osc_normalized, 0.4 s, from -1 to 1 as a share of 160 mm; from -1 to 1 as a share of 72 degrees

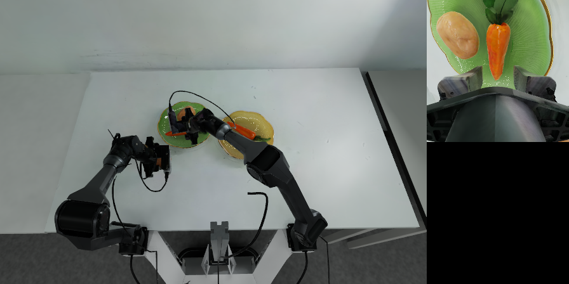R 414 120 89, 37 35 -86, -88 -18 -44, 44. L 264 218 109, 20 -20 -96, 98 3 20, 54. Camera -138 2 988, 48 1 -88, -2 -100 -2

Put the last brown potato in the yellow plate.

[0.001, 0.000, 0.007, 0.000, 0.000, 0.000, 0.11, 0.002, 0.000, 0.000, 0.002, -0.001, 0.001, 0.76]
